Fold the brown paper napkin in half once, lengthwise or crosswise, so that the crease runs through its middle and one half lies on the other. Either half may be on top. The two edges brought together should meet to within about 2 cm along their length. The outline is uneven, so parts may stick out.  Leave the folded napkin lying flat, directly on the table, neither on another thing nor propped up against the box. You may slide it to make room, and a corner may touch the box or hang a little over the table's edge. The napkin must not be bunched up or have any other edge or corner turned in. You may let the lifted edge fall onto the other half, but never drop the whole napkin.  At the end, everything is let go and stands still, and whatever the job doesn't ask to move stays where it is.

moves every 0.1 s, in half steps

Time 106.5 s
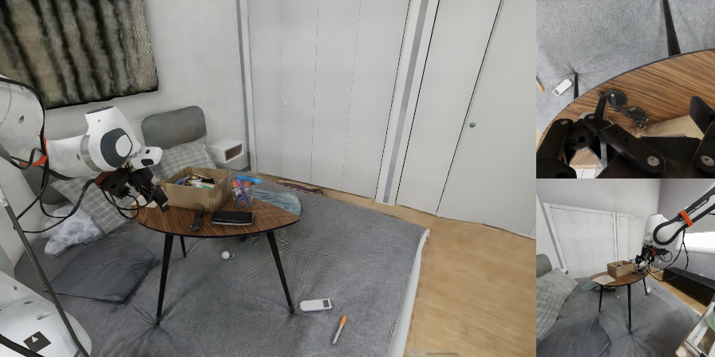C523 R409607445519595523422500563089e391508317

R484500513499508502494
R469500525498516506494
R441500552496532509485
R420498571494544513490
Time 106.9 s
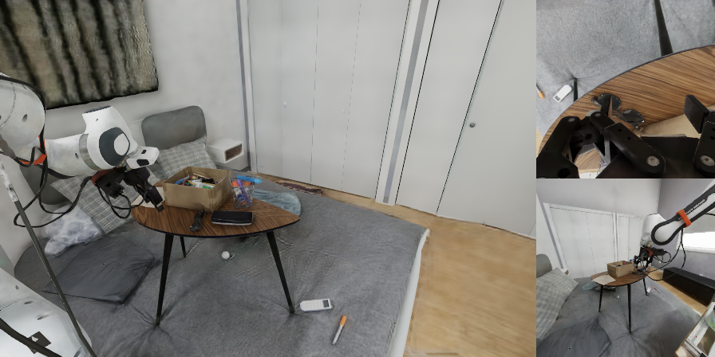C523 R405607447518596523426498568081e391508319

R408502592490556515480
R405504607488560518489
R407510618488564521478
R412516626488566521488
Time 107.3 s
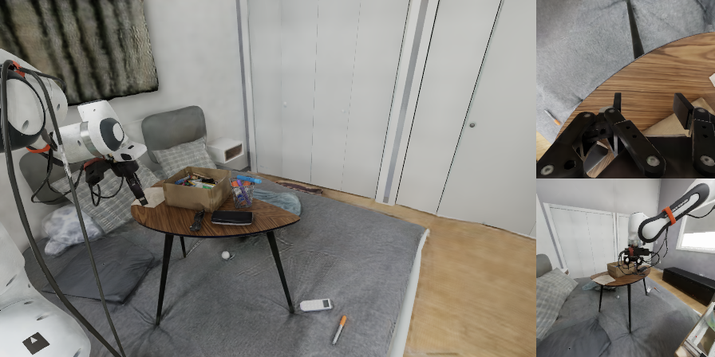C523 R389607461516598515452495587055e398510338

R414522630487566523477
R411528631487566523486
R412532633485566522487
R416534634487566520495
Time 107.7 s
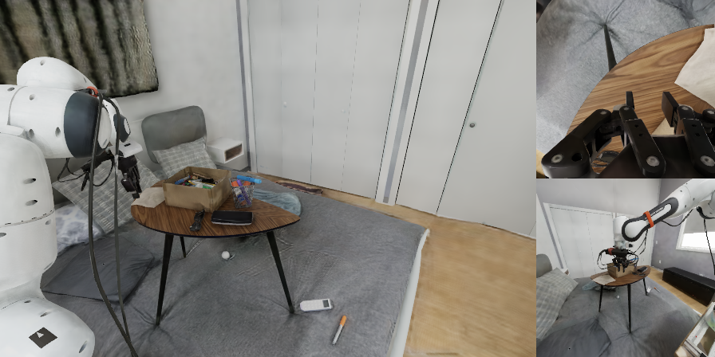C523 R375611478507599507483494598036e406518361

R430534624487560515500
R444532614488552514500
R462526588489540509500
R476518568491532506500
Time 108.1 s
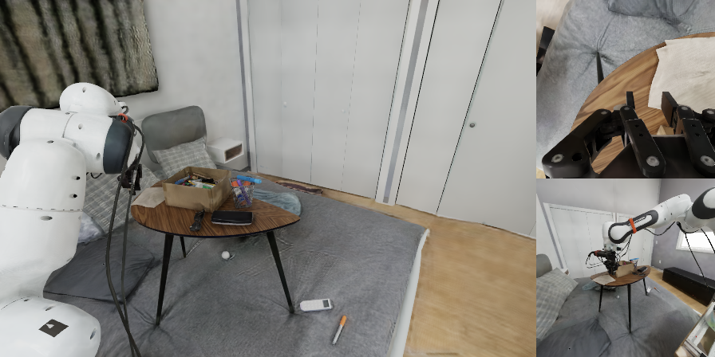C523 R366616493500600502507498600036e405530378

R488508543494520501500
R498500525497512498500
R501494513498508496500
R505492506496506495500
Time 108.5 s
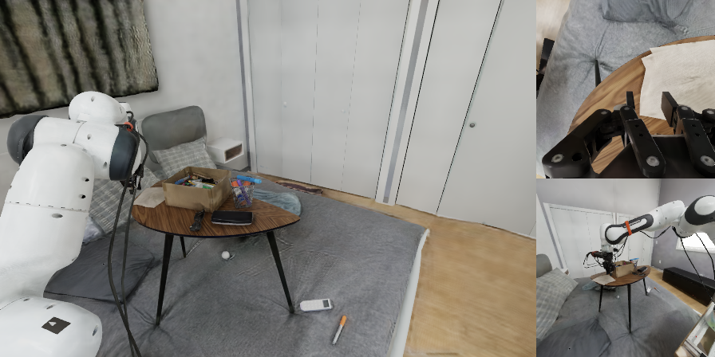C523 R364617497498600501512499599036e404535382

R506494502496504495500
R507498500496504495500
R506500502
hold
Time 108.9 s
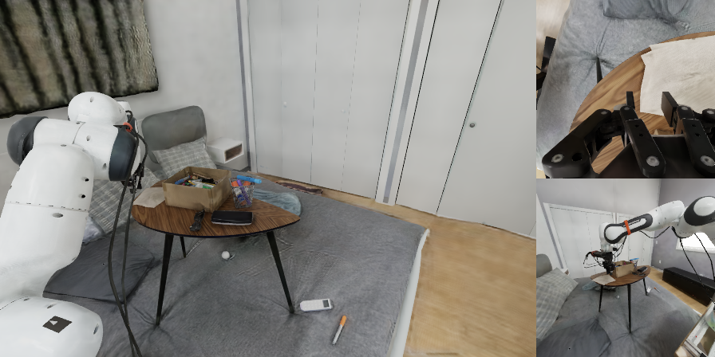C523 R365616497500600500514500599036e403536383

hold
hold
hold
hold
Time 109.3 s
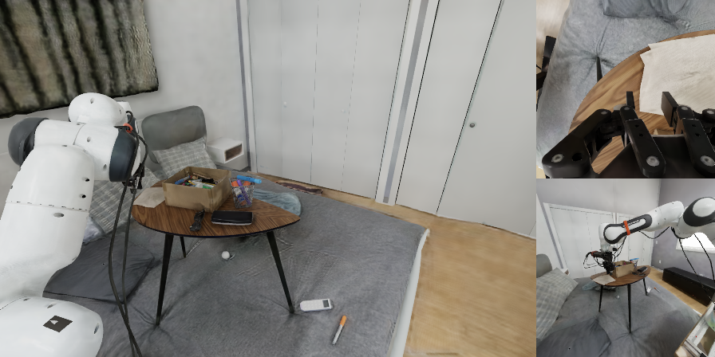C523 R365616497500600499514501599036e403537384

hold
R504514501
R509530504500498500500
R511550505
R510564507502496501500
R505572506503494502500
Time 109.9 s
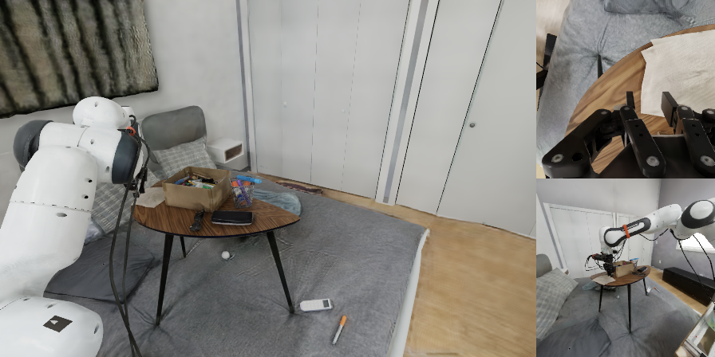C523 R367622497501600498515502599036e404539385

R501576506505494503500
R499564504506494502500
R499550502506494502500
R499532502506496502500
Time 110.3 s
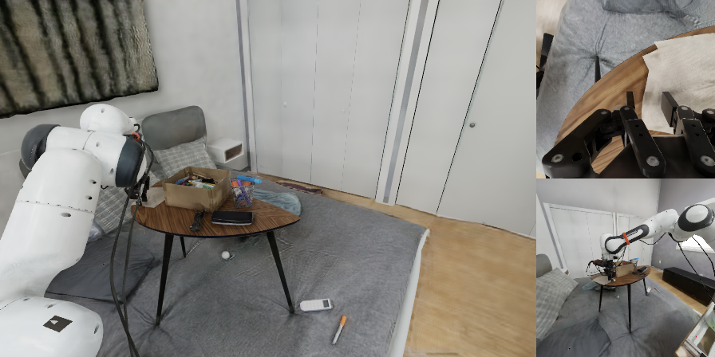C523 R367632498501600497514502599036e404541387

R497520501506496502500
R499512502506496502464
R499508502506496502464
R499506502506496502468
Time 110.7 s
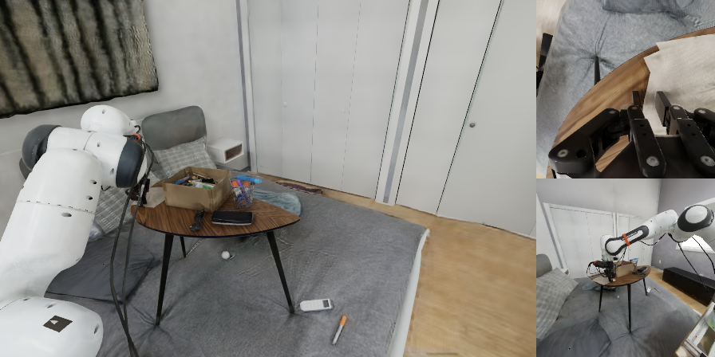C523 R367633498501600498514502599018e404541387

R499506502506496502477
R499506502506496502487
R501504498504496501492
R503490499502498501492
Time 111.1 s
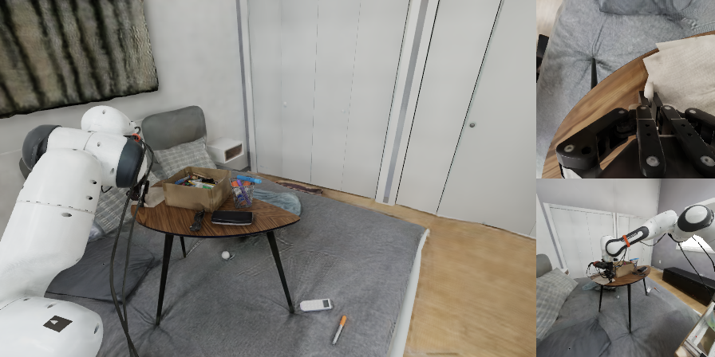C523 R367634498500600500513500599008e404541387

R504474501500498500492
R505452511
R506434519
R506444516
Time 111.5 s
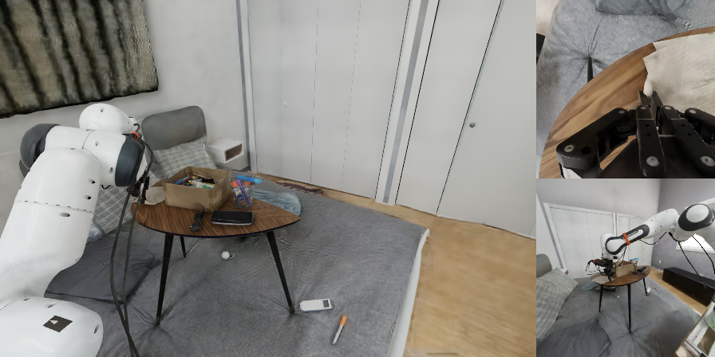C523 R367631500500600502513498599008e404540387

R502460508
R496480499
R493490496494500501492
R495494494494500501492
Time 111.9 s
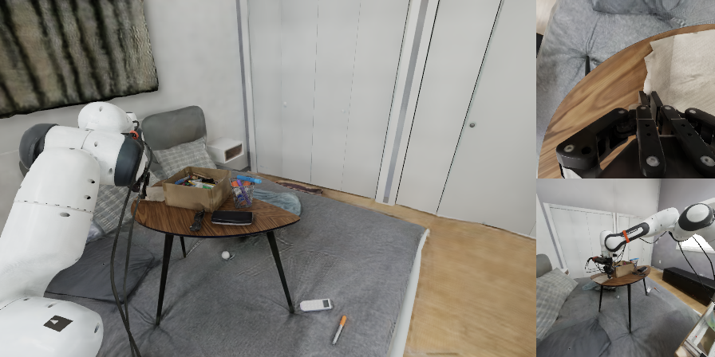C523 R368626502501600502512497599008e404540387

R495494494493500503492
R496494495494500501492
R496496499
R494500501
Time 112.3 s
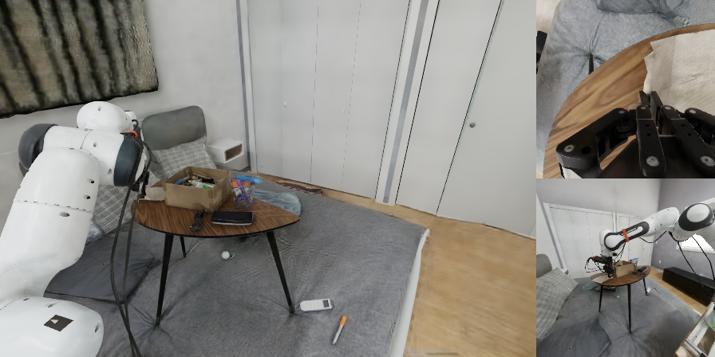C523 R368625501501600501512499599008e403540387

R496504502
R498506503
R499504502
hold
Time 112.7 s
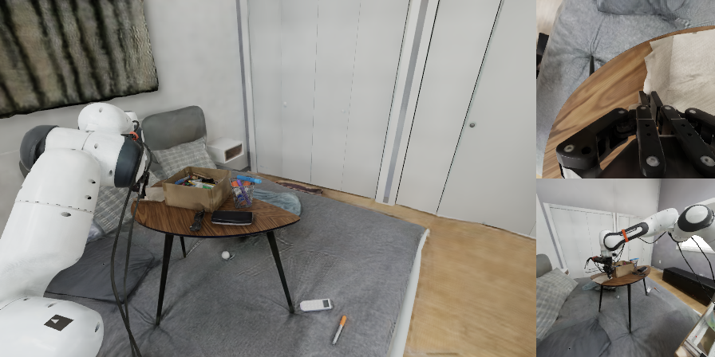C523 R368626501500600500512500599008e403541387

hold
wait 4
R503478514503500499492
R504456529506500499492
R508436556516500498492
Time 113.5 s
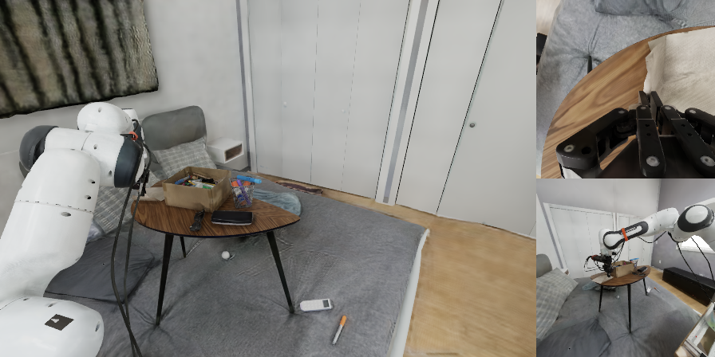C523 R368622503500600502512498599008e403542388

R510428577523500499492
R513442591527500496492
R515460599528500495492
R513482588525500495492
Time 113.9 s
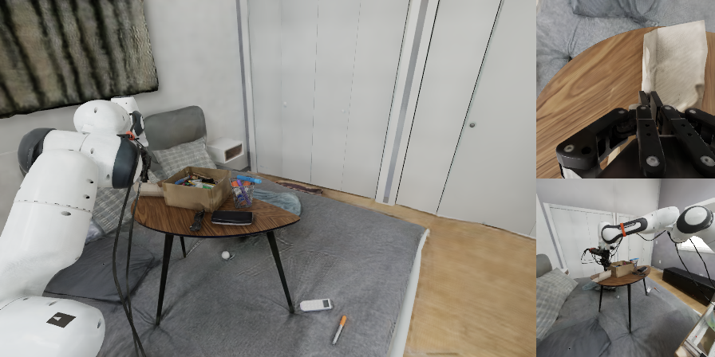C523 R369611513501599512513488598008e401544389

R511504597525500495492
R513516606528500495492
R513520606528500495492
R515532607528500495492
